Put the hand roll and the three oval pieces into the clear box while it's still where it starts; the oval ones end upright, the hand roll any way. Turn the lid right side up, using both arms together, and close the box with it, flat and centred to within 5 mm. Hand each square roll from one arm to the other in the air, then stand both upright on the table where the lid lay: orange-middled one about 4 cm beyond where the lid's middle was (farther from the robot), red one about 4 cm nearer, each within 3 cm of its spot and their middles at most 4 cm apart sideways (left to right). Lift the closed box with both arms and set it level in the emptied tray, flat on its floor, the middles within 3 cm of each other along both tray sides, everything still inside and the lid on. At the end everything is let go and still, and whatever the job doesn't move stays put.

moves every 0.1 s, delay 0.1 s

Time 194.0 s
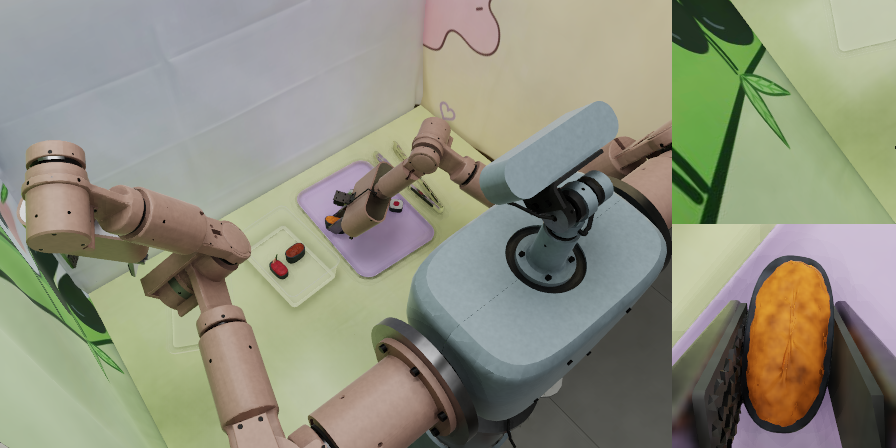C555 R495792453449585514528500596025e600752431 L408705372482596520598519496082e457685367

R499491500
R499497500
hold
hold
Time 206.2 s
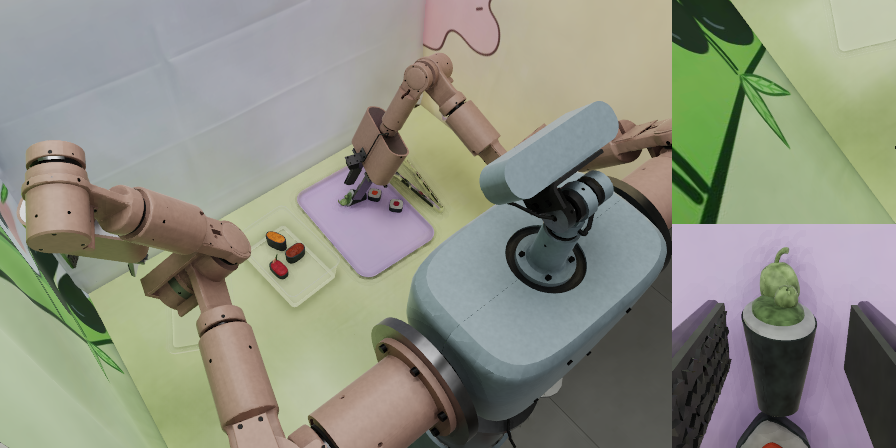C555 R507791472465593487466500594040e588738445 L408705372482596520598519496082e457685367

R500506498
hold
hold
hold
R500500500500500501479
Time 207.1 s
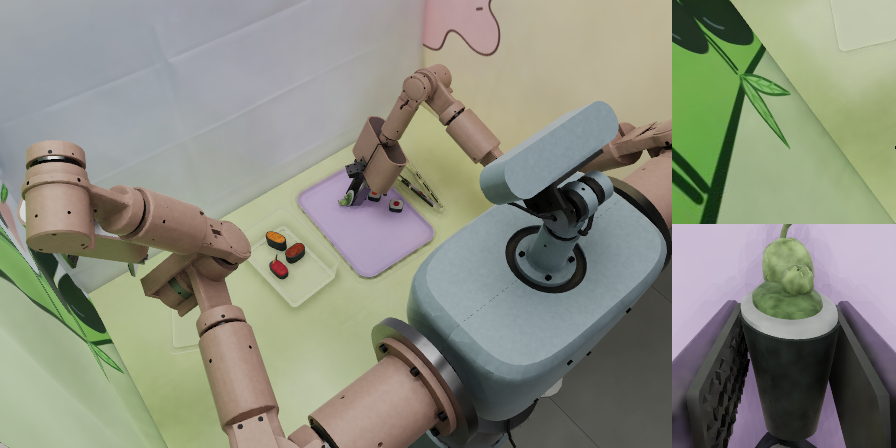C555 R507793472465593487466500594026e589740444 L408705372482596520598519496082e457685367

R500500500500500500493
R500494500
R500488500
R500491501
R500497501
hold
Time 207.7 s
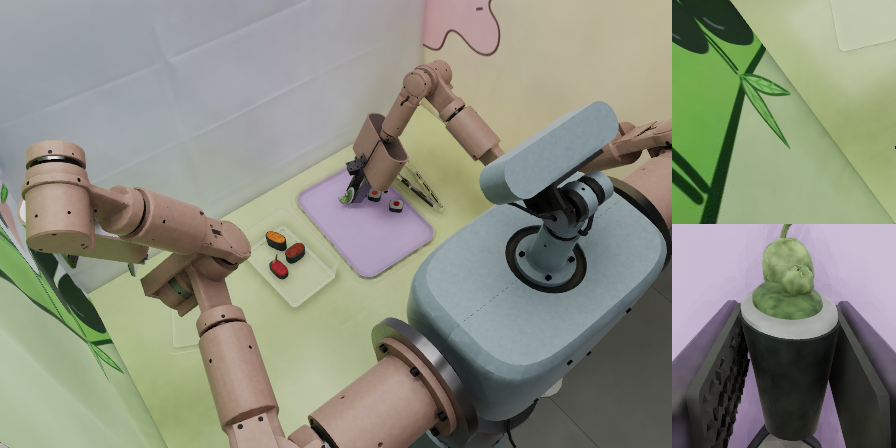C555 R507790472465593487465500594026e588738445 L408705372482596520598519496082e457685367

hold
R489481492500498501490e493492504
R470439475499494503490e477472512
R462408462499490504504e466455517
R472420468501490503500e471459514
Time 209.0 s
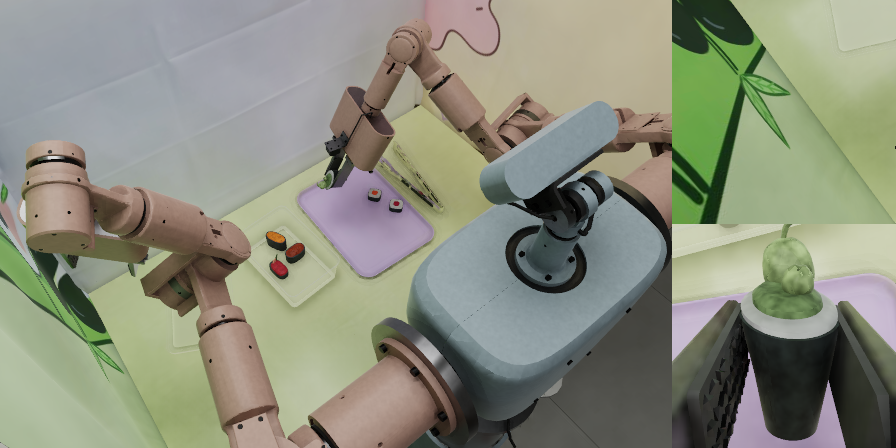C555 R495760459463591483455499589026e577724450 L408705372482596520598519496082e457685367

R486505480500495501490e497497499
R475509462500491501490e494494497
R470515447501487501504e491491496
R472521440501487500500e489489495
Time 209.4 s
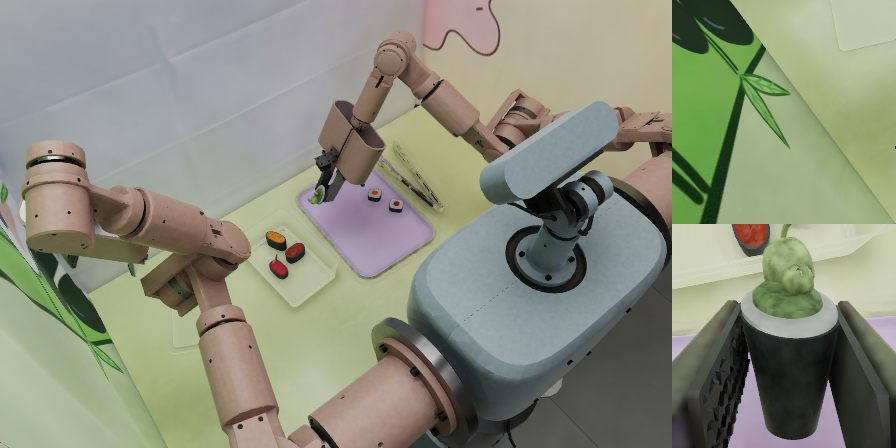C555 R486764445464591478445498584026e576722449 L408705372482596520598519496082e457685367

R477527440501488498490e489488496
R484530447501490498490e489487496
R491530459501493498504e492489498
R496526472501495498500e493490499
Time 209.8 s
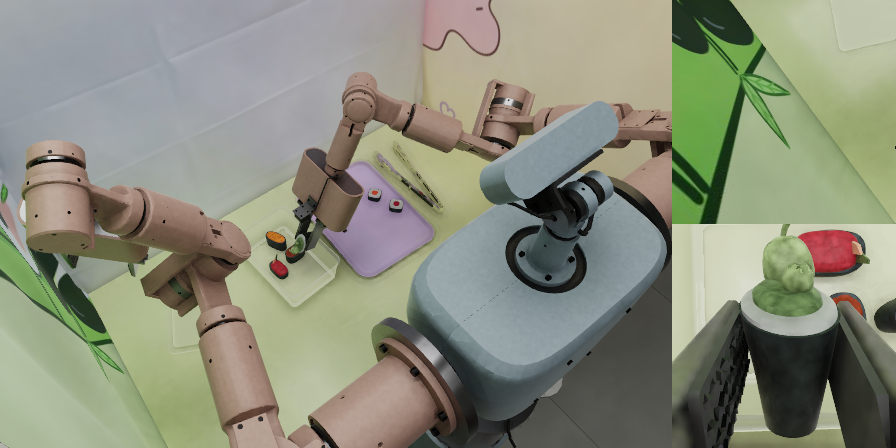C555 R479776423470592474434500575026e572718448 L408705372482596520598519496082e457685367

R498516485501497498490e495493499
R499505494e497496499
R499500499501500500504
hold
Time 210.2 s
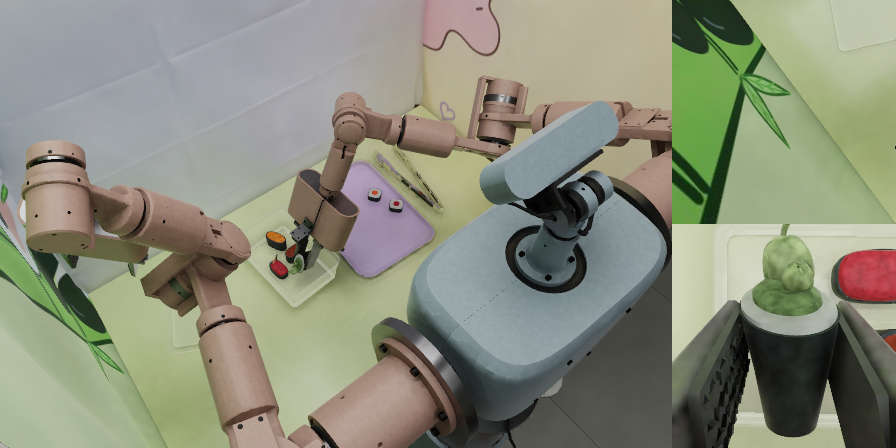C555 R479780419472593475433500574026e571716448 L408705372482596520598519496082e457685367

R500500500500500500490
hold
R500500500500500500504
R499513500e501505497
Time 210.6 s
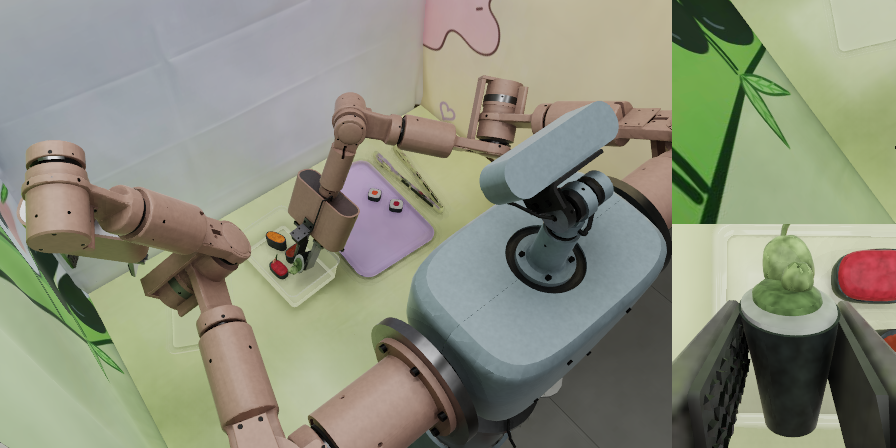C555 R479780419472593475433500574026e571717447 L408705372482596520598519496082e457685367

R499537500500500500490e504514492
R501543499e505517490
R502525498499501499504e503510494
R501507498
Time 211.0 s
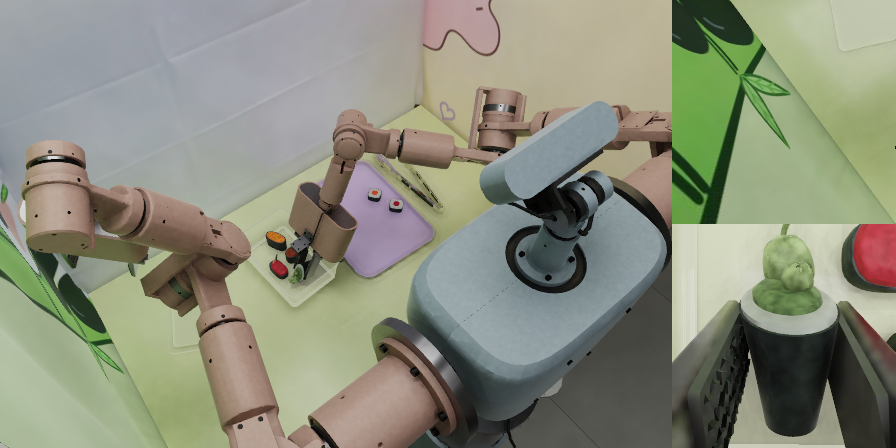C555 R479793420472593475433500574026e572720445 L408705372482596520598519496082e457685367

R500500499500500500490
hold
R500500500500500500504
R500500500500500500515
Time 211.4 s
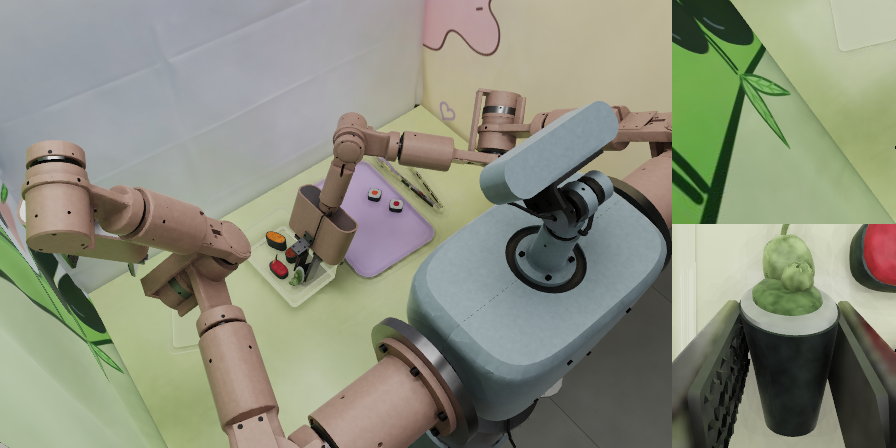C555 R479793419472593475433500574026e572721445 L408705372482596520598519496082e457685367

R500499500500500500514
R500494500500500500507
R500489500
R500492500
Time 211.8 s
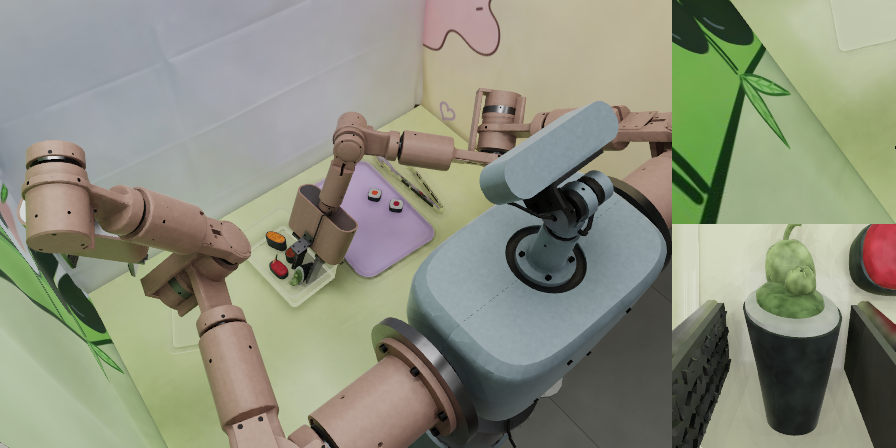C555 R479791419472593475433500574040e572720445 L408705372482596520598519496082e457685367

R500497501
hold
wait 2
R500487500e499495503
R499463500e495486507
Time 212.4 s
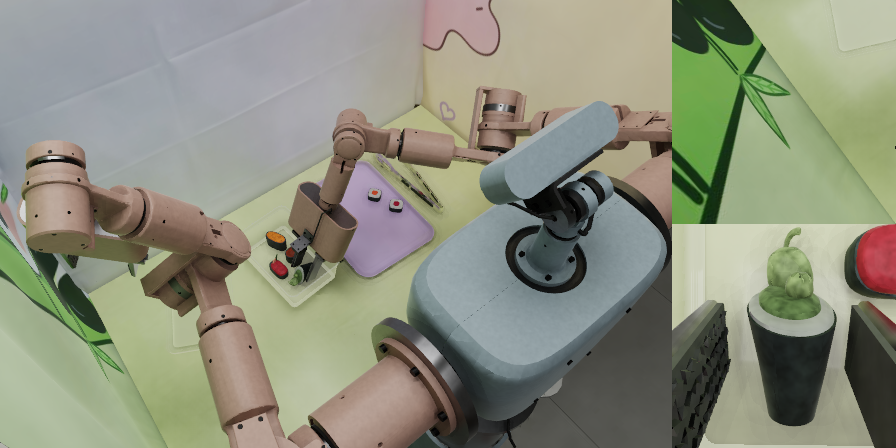C555 R479788419473593475433500574040e571719446 L408705372482596520598519496082e457685367

R499457500e494483508
R499476501e497490505
R500494501
hold
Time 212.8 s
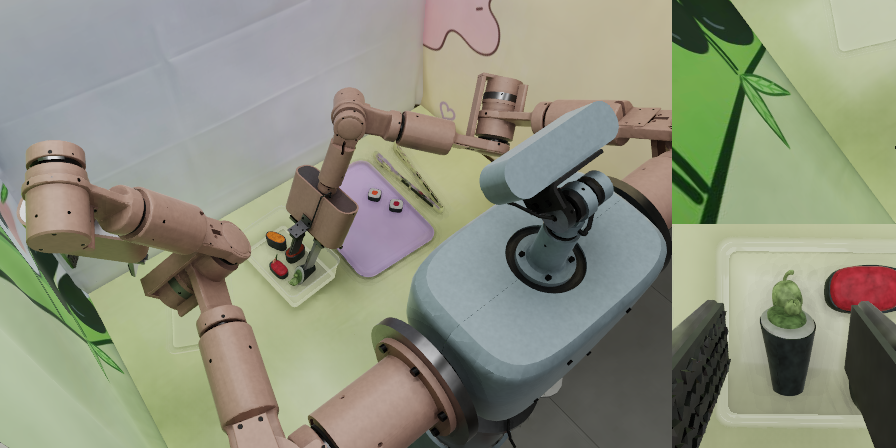C555 R478777419472592475433500574040e570715448 L408705372482596520598519496082e457685367

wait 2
Re500500500
R500499499498502499500e500500500
R499497498496505499500e500501499
R499496496495507499500e501503499
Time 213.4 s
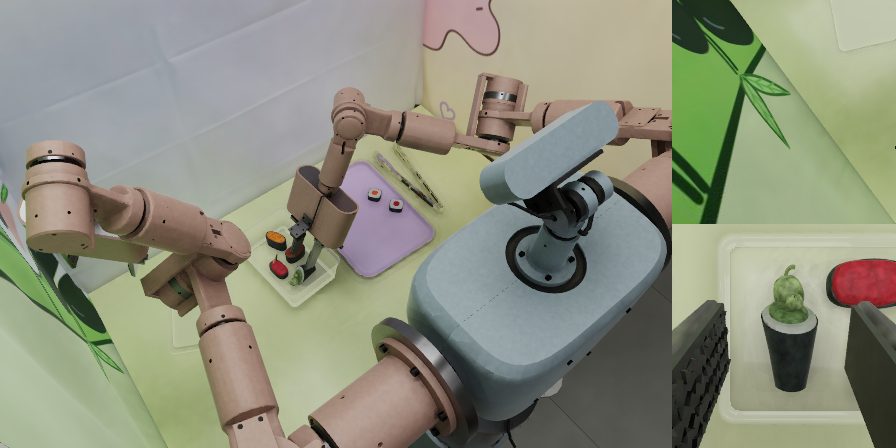C555 R478777419472592474436502576040e570715448 L408705372482596520598519496082e457685367

R498495495493509499500e501503499
R498494494491511498500e501503499
R498492494490513497500e501504499
R498491494488514496500e501504498
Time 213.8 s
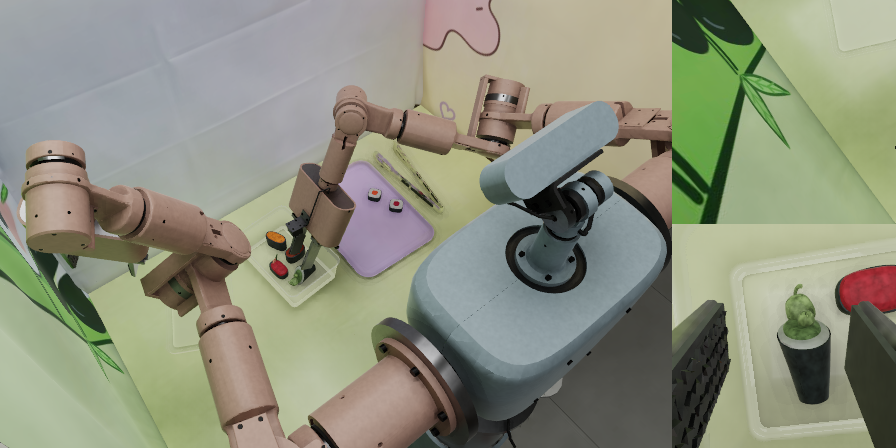C555 R478774417470590467449514585040e571716448 L408705372482596520598519496082e457685367

R497490494487516496500e502505499
R497488494486518495500e503506499
R497487495484518494500e503507498
R496485496483519494500e503507498
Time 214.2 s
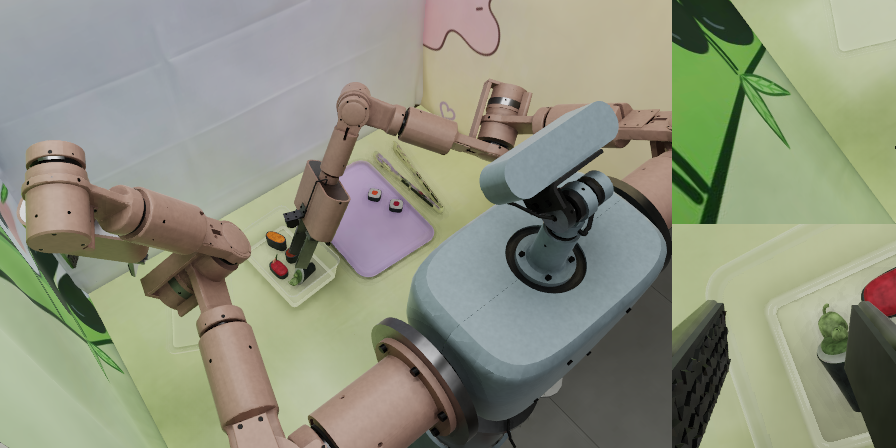C555 R476769414467584457474535590040e572718447 L408705372482596520598519496082e457685367

R496484496482521493500e504508499
R497484498481521492500e505508499
R497482500479521492500e504508498
R497481502478521491500e504509498
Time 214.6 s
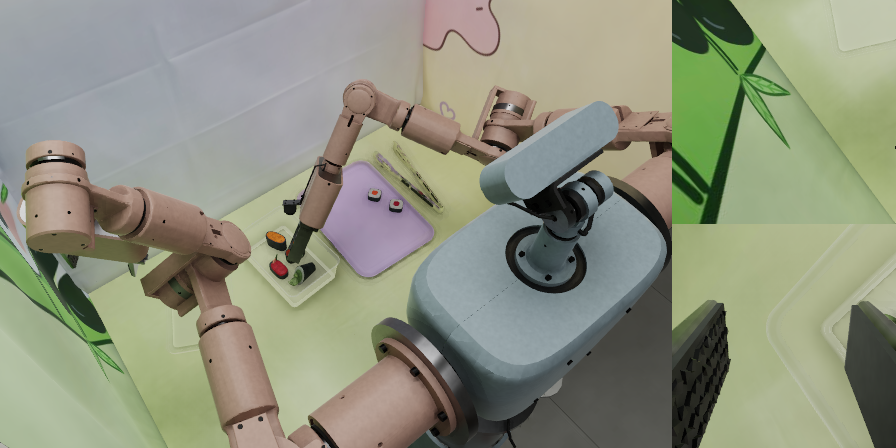C555 R475762414461574446507561579040e573721446 L408705372482596520598519496082e457685367

R497481504477522489500e504508498
R497480505477522489500e504508499
R497480508476521489500e505509499
R498480511475520488500e505508498
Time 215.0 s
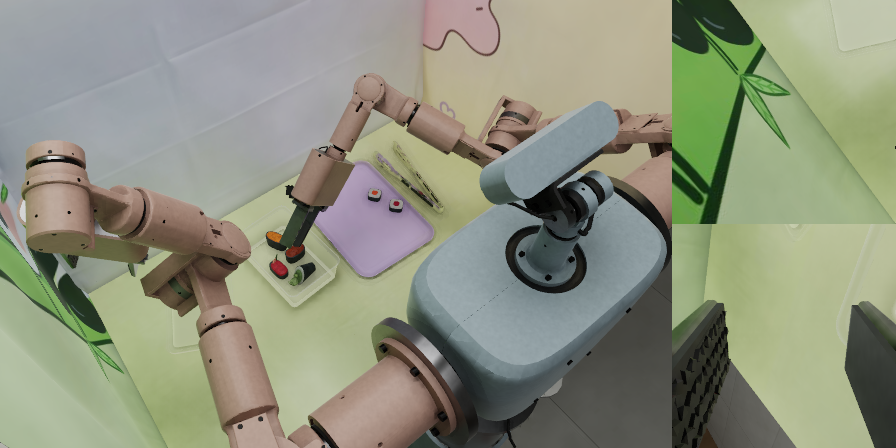C555 R473753416453561437540579547040e575725446 L408705372482596520598519496082e457685367

R499479513475520487500e505508498
R500479515474520487500e506509498
R501480518473519487500e507510498
R502481520473518487500e506509499
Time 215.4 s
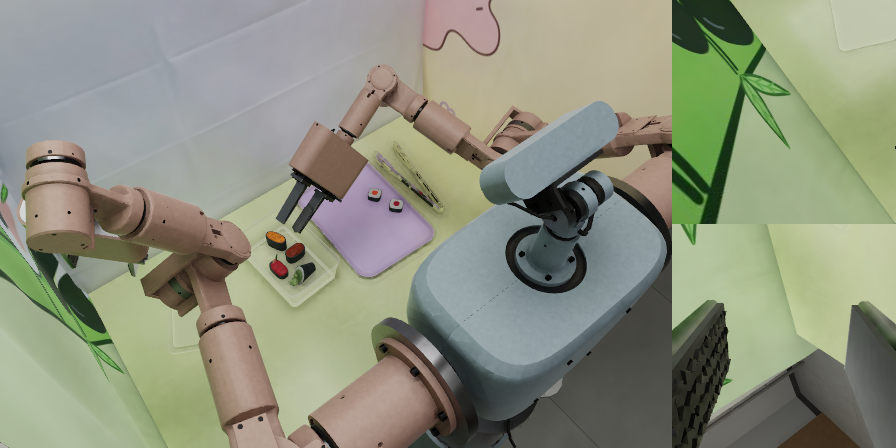C555 R473745422444546431564577500040e577728445 L408705372482596520598519496082e457685367

R503482521473517487500e507509499
R504483523473516488500e507509499
R506484525473515488500e506508499
R507485526473514488500e506508499
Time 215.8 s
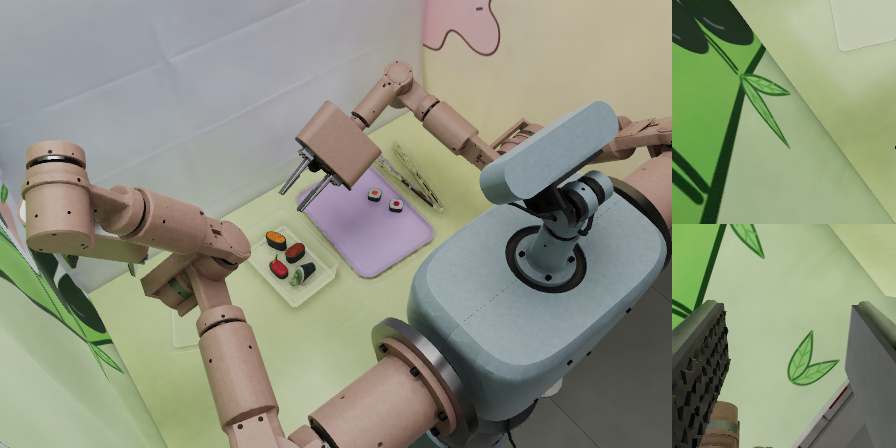C555 R475737431435529430572554456040e579732445 L408705372482596520598519496082e457685367

R508486527474513489500e506507499
R509487528474511489500e506507499
R510489528474510490500e506506500
R511489528475510490500e507507499
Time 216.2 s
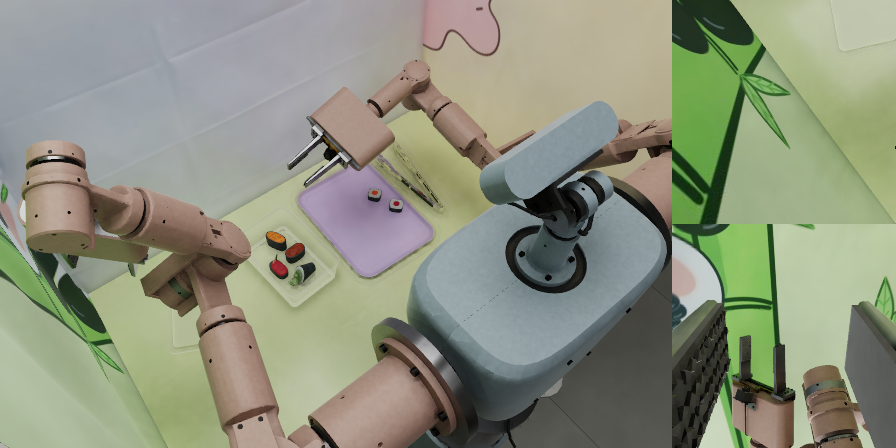C555 R478731442427514434568519429040e582734444 L408705372482596520598519496082e457685367

R512491527476509491500e507508498
R513492527477508492500e507507498
R513494525478507493500e506507499
R513495524480506494500e506506499
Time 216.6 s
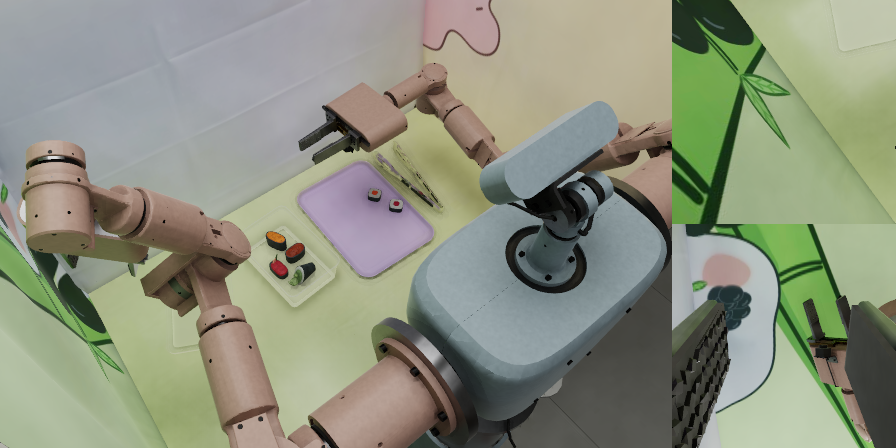C555 R483728453420502440559484421040e584737444 L408705372482596520598519496082e457685367

R513495523481506494500e506506499
R513496522483505495500e506506499
R512497519485504496500e505505499
R511497517486504496500e504504499
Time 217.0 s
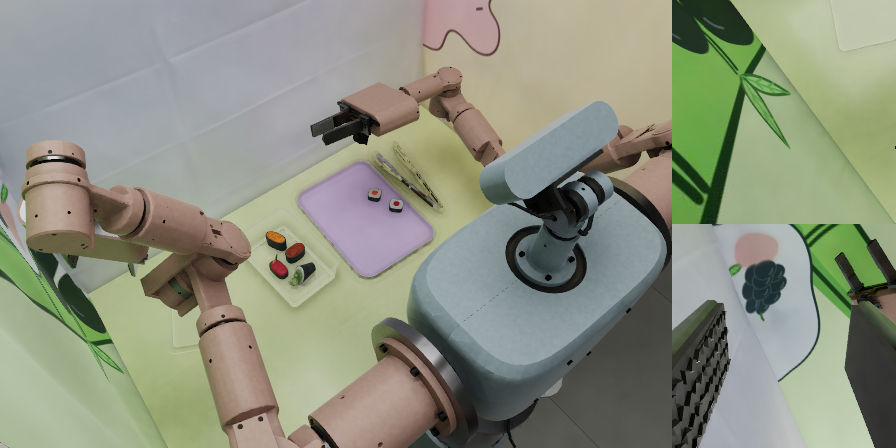C555 R489726462416494446551459425040e586739444 L408705372482596520598519496082e457685367

R510498514488503497500e504504498
R509499512490502498500e503503499
R507499510492502499500e502502500
R505500507495502499500e502502499
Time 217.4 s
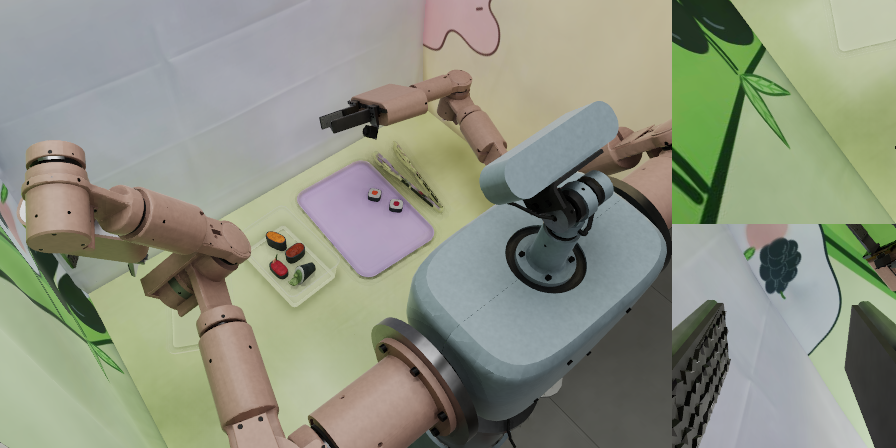C555 R492725467414489450547446430040e588740444 L408705372482596520598519496082e457685367

R503500504497501499500e501501500
Re501500501
hold
hold
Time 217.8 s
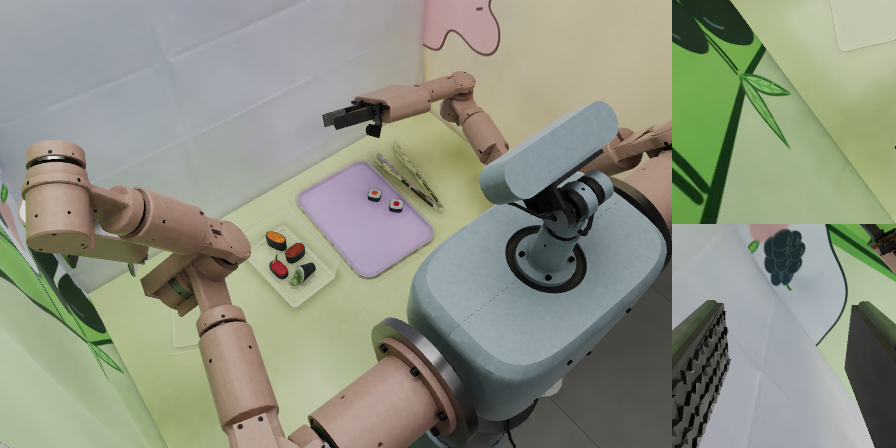C555 R493725468413489451546444431040e588741443 L408705372482596520598519496082e457685367

hold
hold
L500499500500500500460
L500498500500500500460
L500499500500500500476
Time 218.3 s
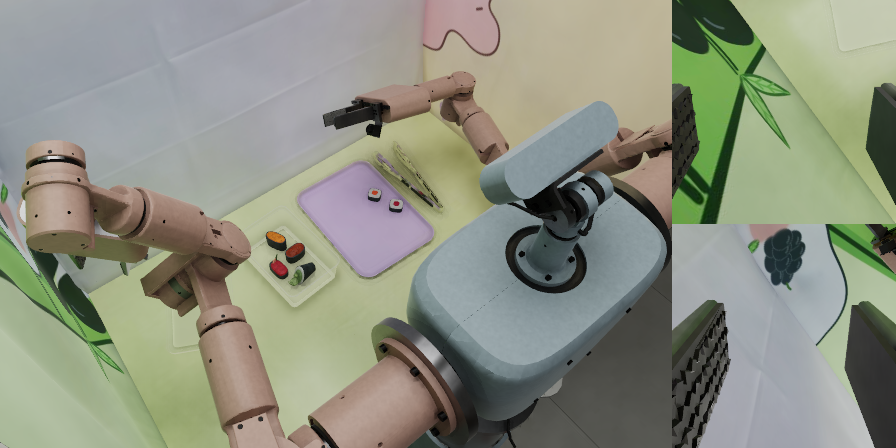C555 R493725468413489451546444431040e588741443 L408705373482596520598519496047e457685367

L500499500500500500489
L500500500500500500495
hold
hold
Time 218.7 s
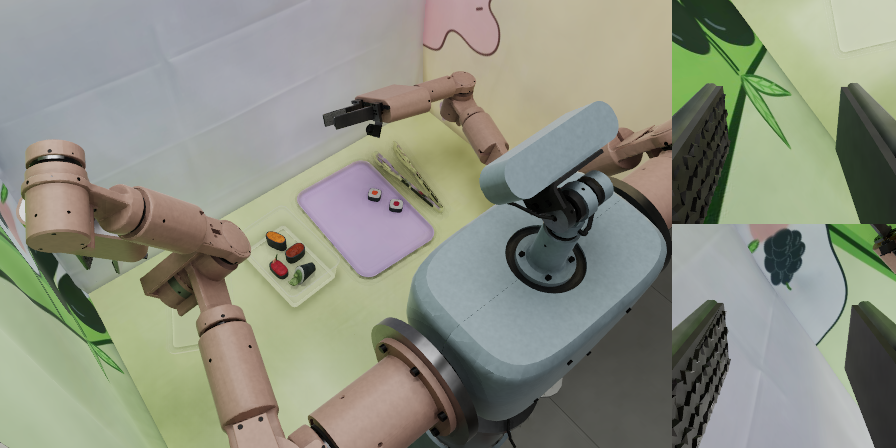C555 R493725468413489451546444431040e588741443 L408705373482596520598519496037e457686367

L499504501499502501500e500504500
L496517504496509502500e500517498
L494536508492517504500e500534495
L494555510488525504500e502550491
L498571511486532503500e506561485
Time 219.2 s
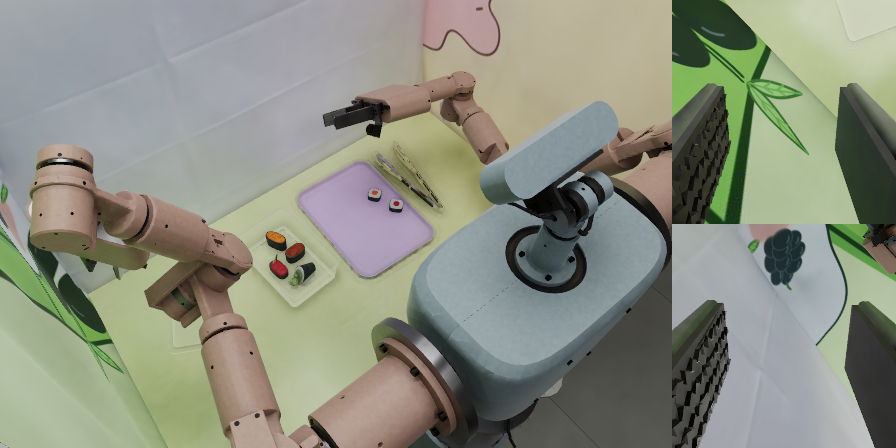C555 R493725468413489451546444431040e588741443 L406717376481597515593523471037e458697364

L505584510485536502500e510568478
L515593508486538500500e515571472
L526598504487540496500e519569466
L536596499489539494500e521563462
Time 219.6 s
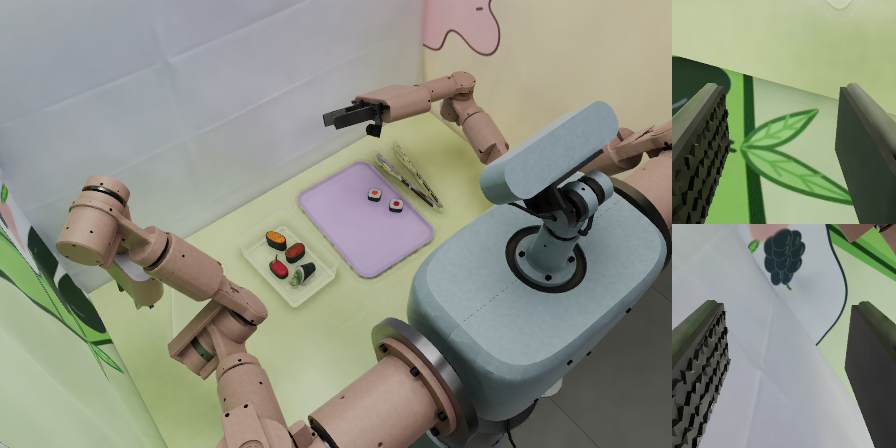C555 R493725468413489451546444431040e588741443 L411753380486599506562513422037e463722354

L542589494492535492500e523555461
L543576490494529491500e522544464
L537558489496521492500e518531471
L525535492497513495500e512519481
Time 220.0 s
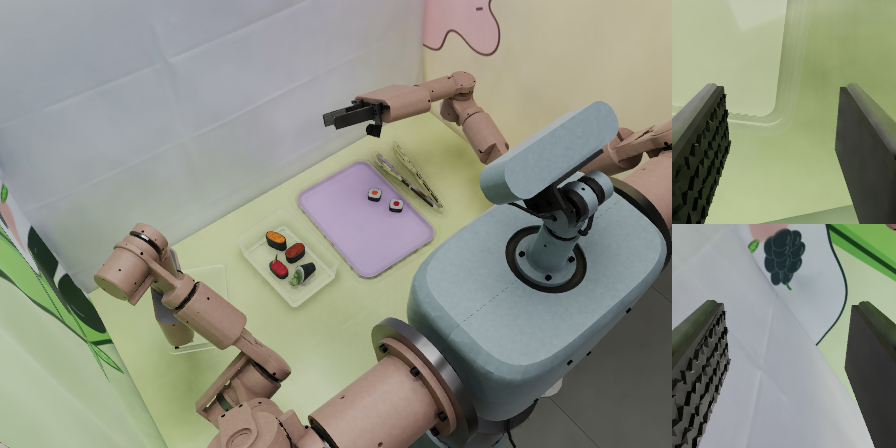C555 R493725468413489451546444431040e588741443 L427783377499600501524501403037e470740342

L511514496499505498500e505508492
L502503499
hold
hold
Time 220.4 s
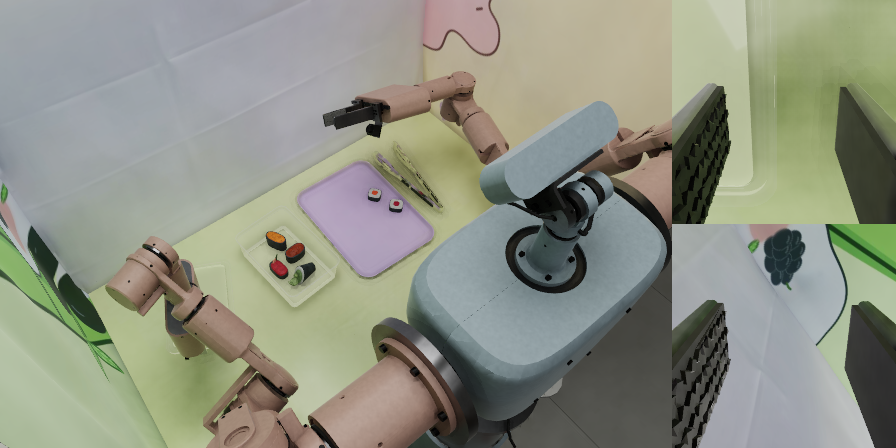C555 R493725468413489451546444431040e588741443 L430787376501600500519500402037e473744338

hold
L499510501e503503497
L498529502500501500500e507508491
L500535502e508509489
L502520499e505505493
L502505499
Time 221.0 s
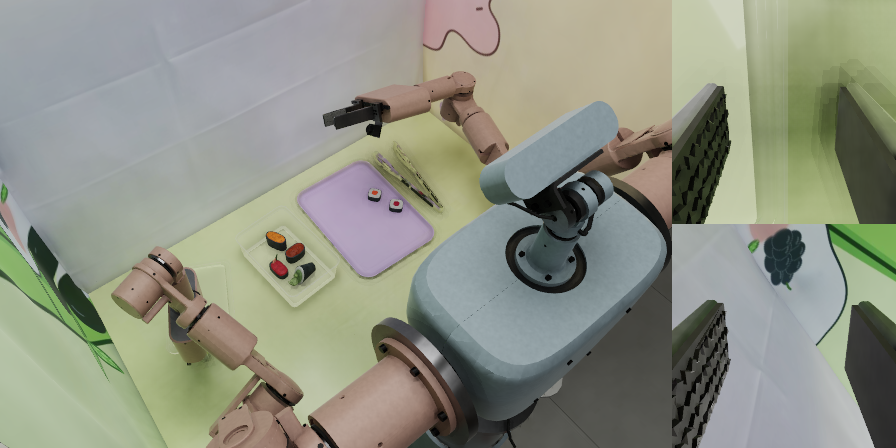C555 R493725468413489451546444431040e588741443 L429797377500600500518500402037e474746336

hold
hold
hold
L500500500500500500463
L500500500500500500463
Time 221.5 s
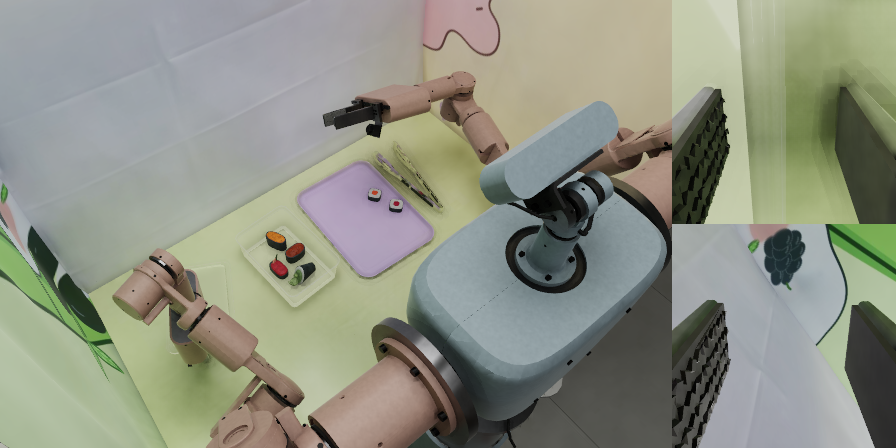C555 R493725468413489451546444431040e588741443 L429797377500600500518500402013e475746336

L500500500500500500487
hold
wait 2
L500494500
L500488500
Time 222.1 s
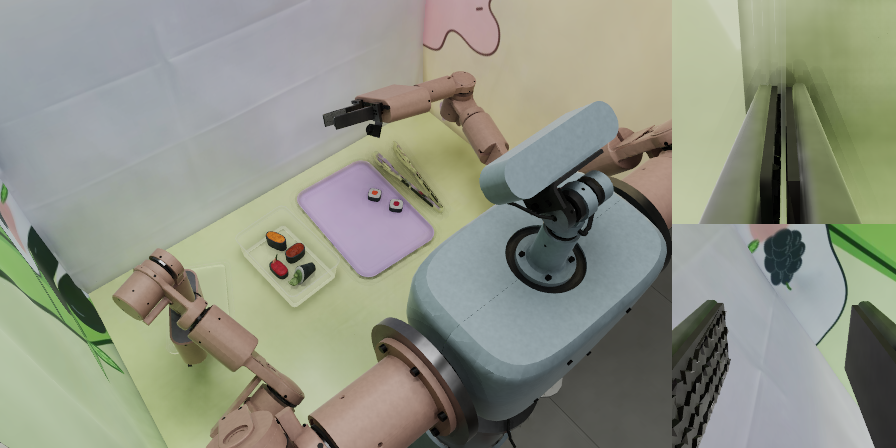C555 R493725468413489451546444431040e588741443 L430796377500600500518500402001e474746336

L499487501
L499493501e490501498
L499498500e492503496
hold
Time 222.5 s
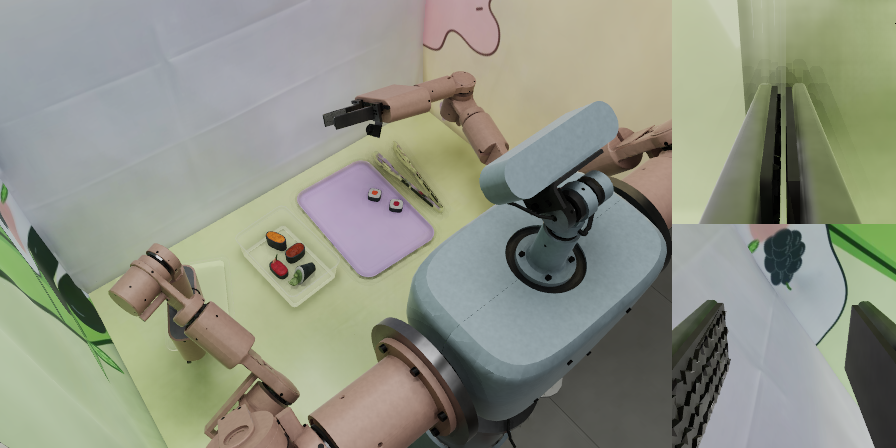C555 R493725468413489451546444431040e588741443 L429793377500600500518500402001e472746336

hold
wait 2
L500496503500500502500e501501500
L501487511503498507500e503503498
L505475521507496513500e505506494
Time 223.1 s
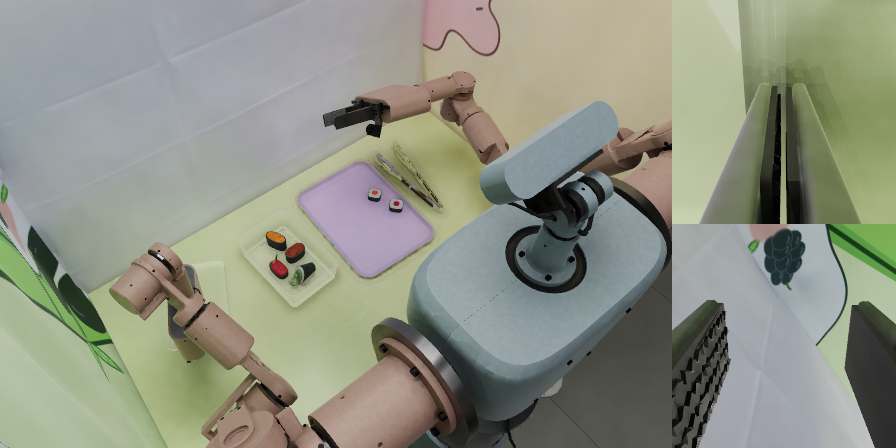C555 R493725468413489451546444431040e588741443 L429790379496600501520502402001e472747335

L513465528511496517500e505508492
L524461531514497517500e505509490
L535463530516500515500e505509490
L541468525515502512500e504509490
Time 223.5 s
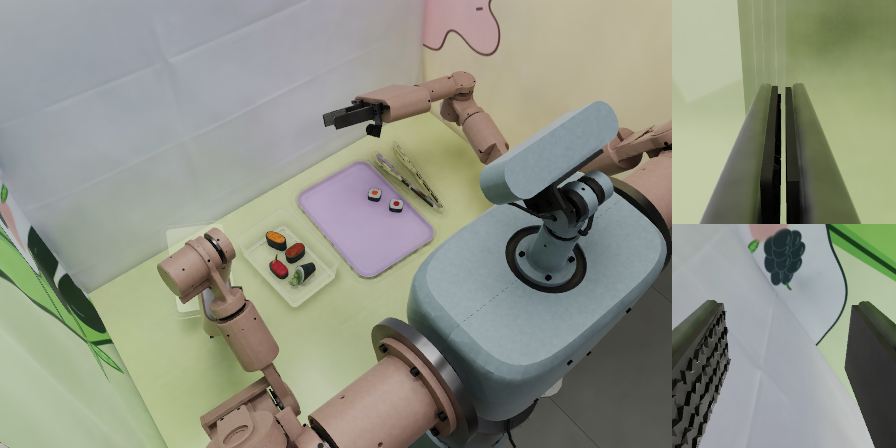C555 R493725468413489451546444431040e588741443 L438775391473594520523526406001e474750332

L539477517512503508500e503507492
L526487509507503505500e502504495
L511495503503502502500e501502498
L502499501
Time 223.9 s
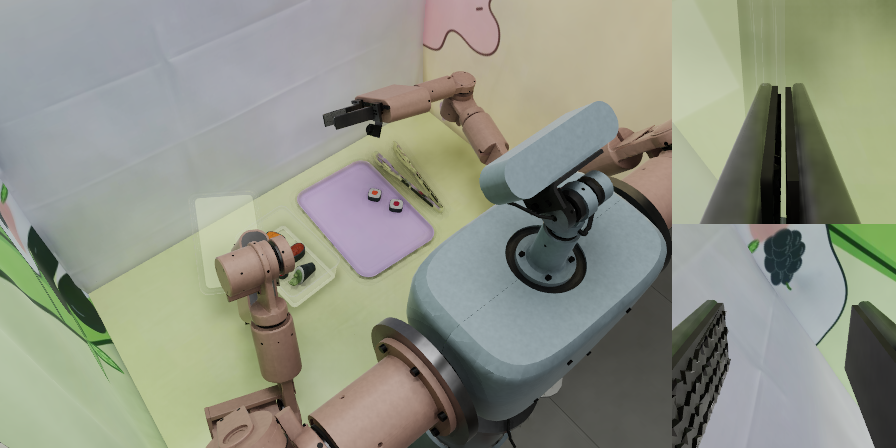C555 R493725468413489451546444431040e588741443 L449769396466589531517539409001e475752330

hold
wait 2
L503492512502501502500e497497505
L509472542509503507500e491488518
L519449574518507513500e483478531
